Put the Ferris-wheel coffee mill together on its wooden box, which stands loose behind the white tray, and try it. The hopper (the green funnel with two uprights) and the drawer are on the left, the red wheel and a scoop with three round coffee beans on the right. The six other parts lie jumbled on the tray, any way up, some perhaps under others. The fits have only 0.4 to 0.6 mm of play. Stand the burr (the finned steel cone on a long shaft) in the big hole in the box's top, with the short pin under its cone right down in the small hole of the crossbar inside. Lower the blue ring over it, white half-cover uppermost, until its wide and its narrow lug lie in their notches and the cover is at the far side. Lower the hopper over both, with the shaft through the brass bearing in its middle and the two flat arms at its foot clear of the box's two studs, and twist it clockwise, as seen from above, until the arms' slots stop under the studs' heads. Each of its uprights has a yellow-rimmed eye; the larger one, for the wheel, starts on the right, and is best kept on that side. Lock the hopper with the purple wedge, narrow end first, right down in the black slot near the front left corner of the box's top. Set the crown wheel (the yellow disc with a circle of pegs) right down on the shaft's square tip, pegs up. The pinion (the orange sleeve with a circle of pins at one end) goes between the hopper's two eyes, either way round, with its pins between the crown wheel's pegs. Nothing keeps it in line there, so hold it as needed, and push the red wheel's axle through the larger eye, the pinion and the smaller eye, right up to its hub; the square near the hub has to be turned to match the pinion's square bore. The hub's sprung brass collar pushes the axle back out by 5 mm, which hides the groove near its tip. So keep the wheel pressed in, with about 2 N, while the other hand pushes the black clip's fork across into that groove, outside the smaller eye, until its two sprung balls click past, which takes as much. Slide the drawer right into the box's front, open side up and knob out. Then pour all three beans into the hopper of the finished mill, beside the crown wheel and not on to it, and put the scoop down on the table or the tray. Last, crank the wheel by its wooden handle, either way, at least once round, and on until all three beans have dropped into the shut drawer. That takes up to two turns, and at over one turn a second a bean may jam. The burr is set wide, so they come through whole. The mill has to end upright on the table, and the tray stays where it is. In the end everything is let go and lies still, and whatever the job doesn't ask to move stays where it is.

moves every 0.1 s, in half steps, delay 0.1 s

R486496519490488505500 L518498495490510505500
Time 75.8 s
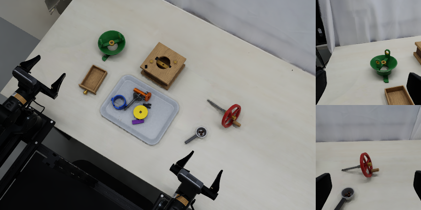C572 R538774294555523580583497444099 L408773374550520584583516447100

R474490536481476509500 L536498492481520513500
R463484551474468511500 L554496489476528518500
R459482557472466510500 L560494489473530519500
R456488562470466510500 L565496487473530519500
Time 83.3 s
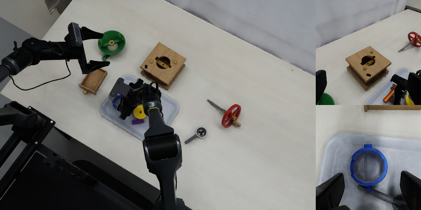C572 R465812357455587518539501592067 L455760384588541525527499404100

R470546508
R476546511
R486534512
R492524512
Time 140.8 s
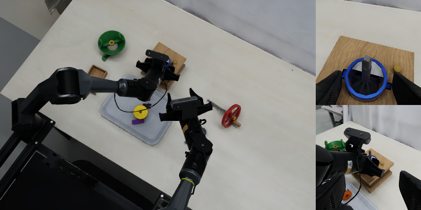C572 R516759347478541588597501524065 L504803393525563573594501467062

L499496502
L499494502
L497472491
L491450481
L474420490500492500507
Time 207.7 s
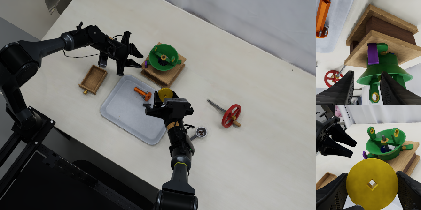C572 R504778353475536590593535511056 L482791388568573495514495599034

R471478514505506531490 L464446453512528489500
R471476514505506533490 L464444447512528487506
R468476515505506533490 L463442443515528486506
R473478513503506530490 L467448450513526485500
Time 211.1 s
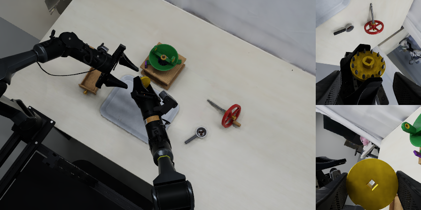C572 R486768360472515595548588500056 L479764361583549472554442561064

L527522500
L522522503
L522522503
L523522501
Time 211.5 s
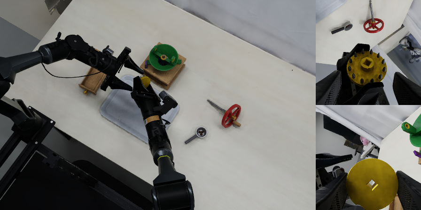C572 R486768360472515595548588500056 L482765359583548472554442560064

L520522502
L516520503
L518520503
L518520501
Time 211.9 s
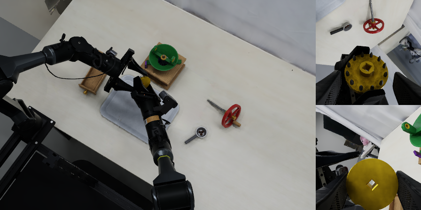C572 R486768360472515595548588500056 L485767358583548472554442560064

L516518503
L511516504
L507516504
L505516504
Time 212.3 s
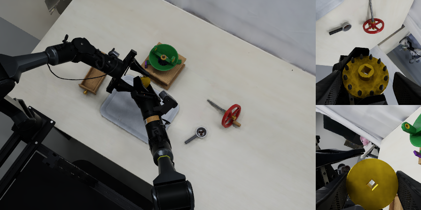C572 R486768360472515595548588500056 L487767358583548472554441560064

L505514506
L505516506501498504481
L503512505501498504481
L501508503501498503490
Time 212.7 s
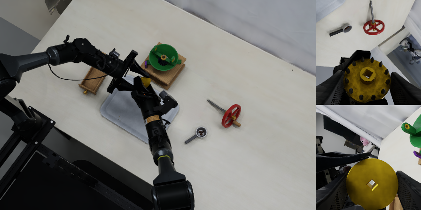C572 R486768360472515595548588500056 L487768358583549472554442561055

L501506503501498503491
L500506500499500502491
L500504500
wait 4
R501500498500500500514
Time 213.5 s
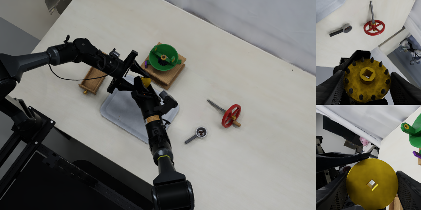C572 R486769360472515595548588500056 L487768358583549472554442561055

R499500497500500500512
R501500498500500500508
L498494499
L498494499
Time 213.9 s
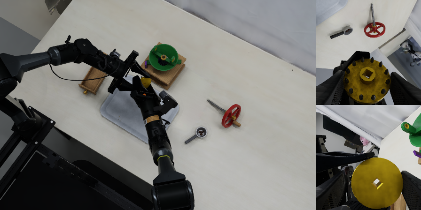C572 R486769360472515595548588500067 L487770359582550473555442561055

L498494499
R510496476 L498496499
R519492453501500498500 L498496499
R524494451502498488500 L500496500
R526496458502496480500
R529506482502496467500 L503496505507502498490
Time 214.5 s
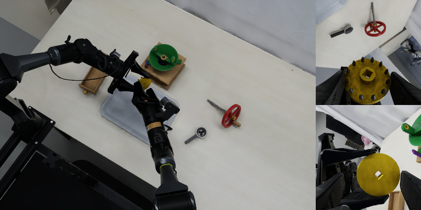C572 R487766354471514595550587503067 L487769358582550472555443561055

R530518499499494456500 L506496508514506496490
R532524510498494451500 L512494516528514492490
R533522514499494449500 L516494524537520488490
R535520515501494450500 L516496528541522488490
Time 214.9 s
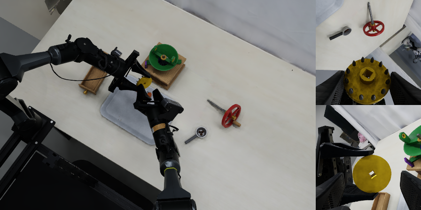C572 R491766353470517594567574508067 L488769359582550473556436553055

R539522516499496449500 L516498528541524488490
R541526515496496451500 L516498524543526488490
R544528514496496451500 L516496524544528486490
R548530513496496451500 L516496524544528486490
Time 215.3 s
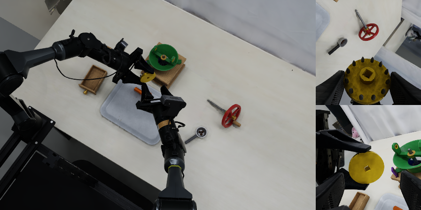C572 R496766355471521593584553514067 L491768364583551475556423530055

R551530512494496450500 L516496524544526486490
R553530510494498450500 L514498523544526486490
R555530511494498450500 L514498523543526488490
R558530509494498450500 L513498525543528488490
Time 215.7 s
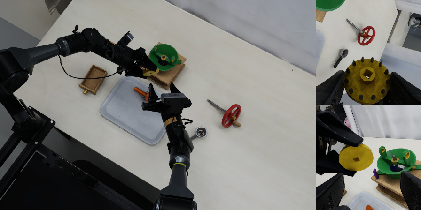C572 R502768356474528592594529518067 L494768369583551476553415503055

R560530508492498451500 L513496525543528488490
R553528506492498460500 L513498525544528486490
R545526503493500469500 L513498525544526486490
R531522501493502481500 L513500525543526488490
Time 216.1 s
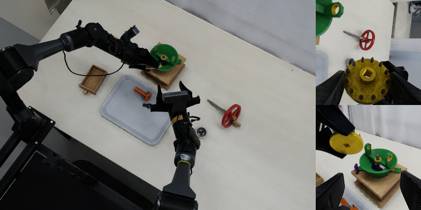C572 R509770357478534592597506522067 L496768373583551476546414476055

R523518501494504492500 L513502525543526488490
R518516501495506496500 L511506524543528488490
R518514503494506498500 L511512524543528488490
R518514503494506498500 L512514523543528488490
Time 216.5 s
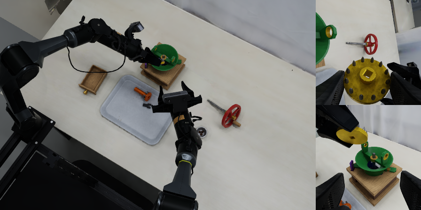C572 R510771357478535591597500523067 L498769377583551477535421450055

R516514503494506500500 L512516523543528488490
R515512500496506501500 L511516524543528488490
R510508501 L511518524544528486490
R506504502 L509518524544526486490
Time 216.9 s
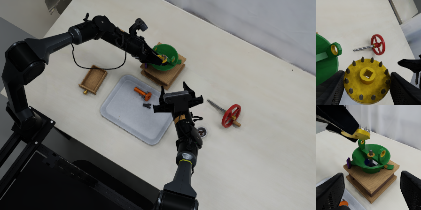C572 R511772357480537591598500521067 L500772382582552477522433429055

L509518524544526486490
L511516524542526486490
L513514525542526486490
L511514524542526486490
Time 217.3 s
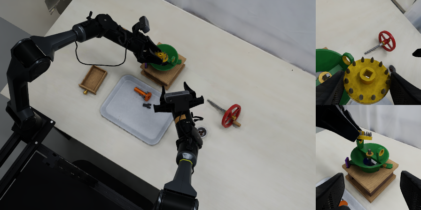C572 R512773357481537591598500520067 L501776386582553478507452412055

L512514523540526487490
L510516522540526487490
L510516522540526487490
L508518521540528485490
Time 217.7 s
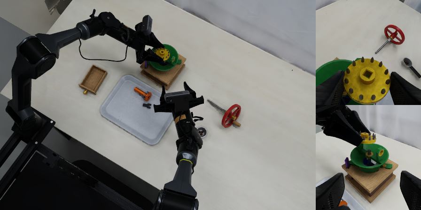C572 R512773358481537591598500520067 L502780390582553479492474404055

L508518521540526487490
L507510513526518489490
L506510506517512493490
L505512504508508494490
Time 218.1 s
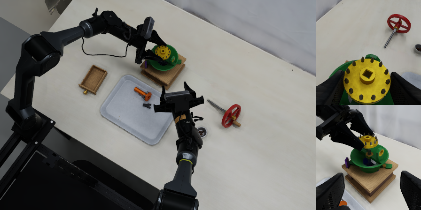C572 R512773358481537591598500520067 L503784393582553478478494403055

L505512504506506494490
L503512505506506495490
L503506503504504495490
L502508501
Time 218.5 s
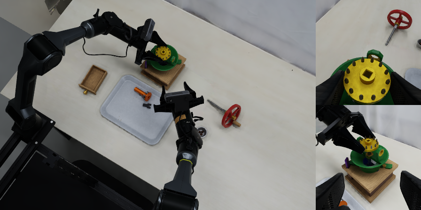C572 R512773358481537591598500520067 L503787394582553478475498403055

L502508501
L502512501
L500510500
L501508498
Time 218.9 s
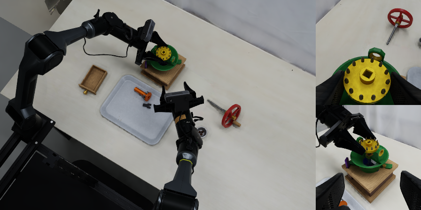C572 R512773358481537591598500520067 L504788394583552478474500403055

L499504497
hold
hold
hold
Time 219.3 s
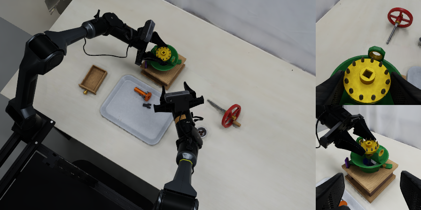C572 R512773358481537591598500520067 L504789394583552478474500403055

hold
hold
hold
hold
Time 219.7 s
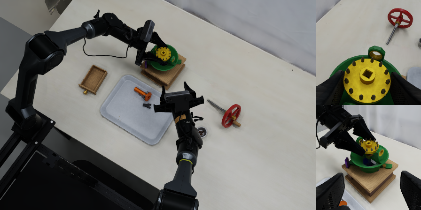C572 R512773358481537591598500520067 L503789394583551478475499403055

L501504498
L501506498
L500508500
L498510499
L500510500
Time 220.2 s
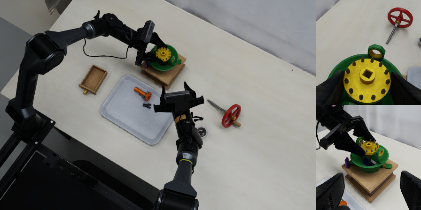C572 R512773358481537591598500520067 L503790394583551478474499403055

L500512500
L502514501
L502516501
L503518499
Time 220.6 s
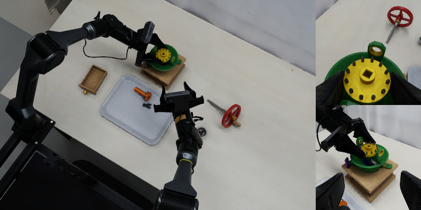C572 R512773358481537591598500520067 L503791394583551477474499403055

L503518499
L502514501
L502512501
L501508503
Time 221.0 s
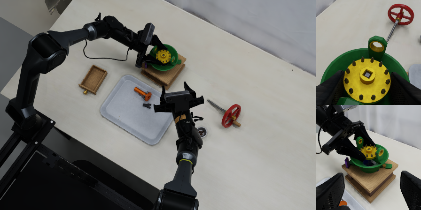C572 R512773358481537591598500520067 L504794394583551477474499403055

L499506502
hold
hold
hold
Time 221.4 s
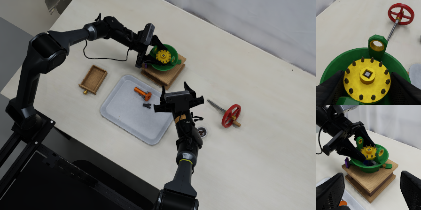C572 R512773358481537591598500520067 L504794394583550477474499403055

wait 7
L499502502499500502514
L500502500499500502510
L500502500499500502505
hold
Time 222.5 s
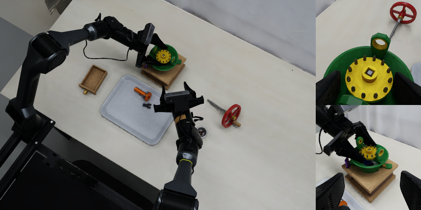C572 R512773358481537591598500520067 L503795395583551478475500403065

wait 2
R511528497485508502495 L487480500
R523556494470514503495 L474460502499502497500
R533578489460522502493 L470444482499510504500
R536584486456524501495 L471430466498516508500
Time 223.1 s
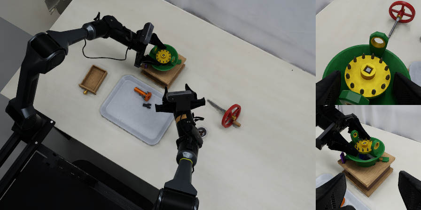C572 R515777357485544588599503515062 L502793395582552478475498403065

R539580483459526498493 L479432439499522518490
R541572481461528496495 L487438421499526525490
R530550484474520496500 L494452425499524518494
R535546482475522494494 L492454403497530524492
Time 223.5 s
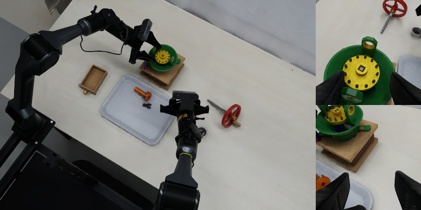C572 R521790354498563578600505499054 L497787393575562475472496404056

R540548479471526493494 L487454385497534530493
R551550472469534491493 L480484387498530539493
R558550468468538490495 L472516420506520542500
R563542465471540487493 L472542449514512542495
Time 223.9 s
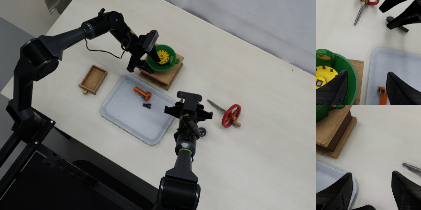C572 R528798351511574566599500484046 L495784377557574464459488410046

R565536466474540483495 L473554460519510541500
R568524464477540478493 L473558465522510538500
R569516465480540475494 L472562468522510538500
R569506465484540472492 L470564476524510537495
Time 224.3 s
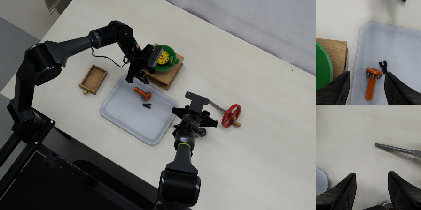C572 R538804345529581550592489464036 L491793371536588470456487411043

R571498466486542471495 L469564480528510538495
R549494477493528477500 L479542487520506525500
R544486480496526478495 L482534490521506521500
R541484483496524478495 L483530493519506519500
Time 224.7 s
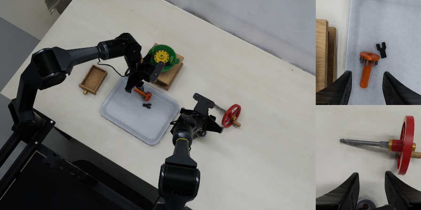C572 R547805340548580537581475448029 L486802368517597481454490412038

R543482484497522476500 L485530493521506519500
R536482486498518479500 L487530496522508517495
R528482490499514483500 L489526496522508515495
R521482494500510485500 L490522499523508513500
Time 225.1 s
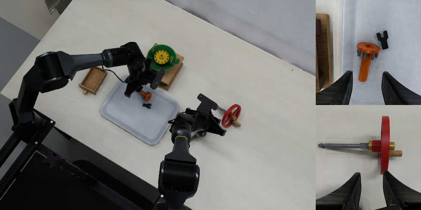C572 R552804337558576529573468439026 L483807367505600492452495412035

R518484497500508487500 L494516498518506510500
R513488498499504489500 L497516501520506508500
R508488500500502492500 L497516501524508510500
R506488500500500492500 L499516502524510510500
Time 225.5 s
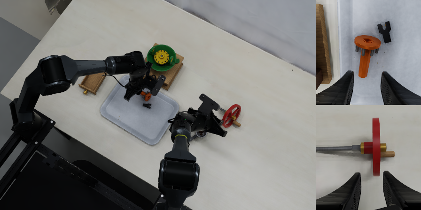C572 R554803337562574527569465437026 L481810367498600503449502414034

R506490502500500494500 L501514503523508507500
R506490500500500494500 L502510501521508507500
R504492499 L502506501514506502500
R502494501 L503504499506504500500
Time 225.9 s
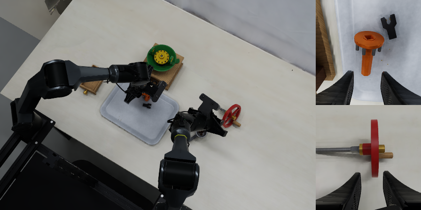C572 R554803337563573527568464437026 L481812368493599516446510417034

R502496501 L504502499
L505500497
L505500497
L505500497
L505500497
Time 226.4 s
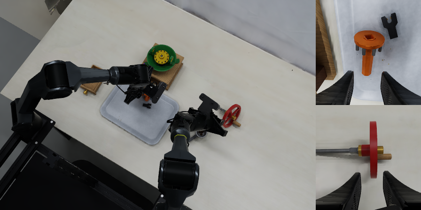C572 R554802337564572527568463437026 L481812368493598517445511417034

hold
hold
hold
hold
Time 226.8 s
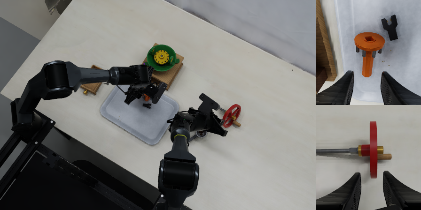C572 R554802337564572527568463437026 L481812367494598518445511417034

hold
R517514507 L496524505
R534530511501502498500 L495548511
R540538512 L494556513497500501500
R536540513 L493552515
R524530510 L495534515
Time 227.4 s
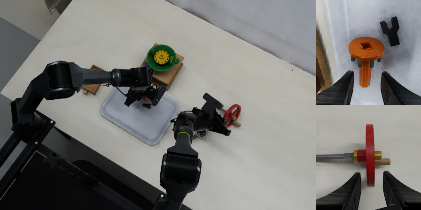C572 R559805338566571526567462436026 L481819368494598517444511418034

R514522509 L496522511
R507516504 L498512508
R504514501 L498506506
R502512501 L496504507
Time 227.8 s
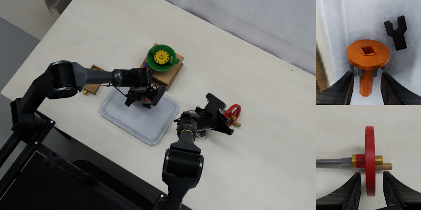C572 R561808339566571527567462436026 L481822368494598517444510418034

R500510500 L496502507
R500510500499500502473 L496502507500498500474
R501510498499500502473 L496502505500498500474
R501508498499500502488 L496502505500498500487
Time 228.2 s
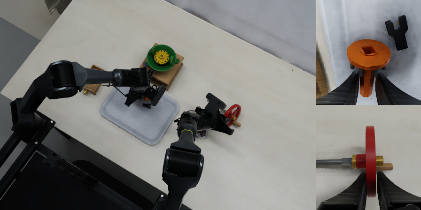C572 R562808340566571527567462436011 L480822369494598517444511418018

R501508498499500502490 L497500503499498502493
R499508497499500502490 L497500503499500502493
R499506497499500502490 L497500503500500500493
R499506497
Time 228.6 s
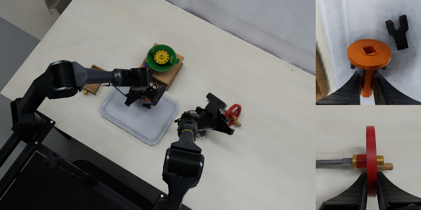C572 R562808340566570527567462436010 L480822369494598517444511418015

R497506497 L499498502
R496504499
R496504499
R494502498 L498498499
R494502498 L500496500
R494496498 L500490500
R494492498 L501486498
R494472498 L501466496
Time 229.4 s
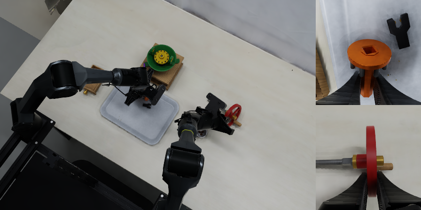C572 R562808340566570527567462436010 L480822369494598517444511418015

R494450498 L502444494
R496440499 L504436493
R501432504 L508436494
R505442506506500495490 L511454493
